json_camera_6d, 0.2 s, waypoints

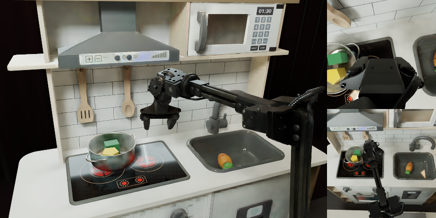R -13 38 705, -12 66 74, 98 -2 18, 49. Camera 407, 2 -92 -39
{"arm": {"position": [-0.013, 0.038, 0.705], "rotation": [-0.129, -0.753, 0.645, 0.984, -0.016, 0.179], "gripper": 0.049}}

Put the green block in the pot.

{"arm": {"position": [-0.002, 0.039, 0.708], "rotation": [-0.119, -0.735, 0.667, 0.987, -0.015, 0.159], "gripper": 0.050}}
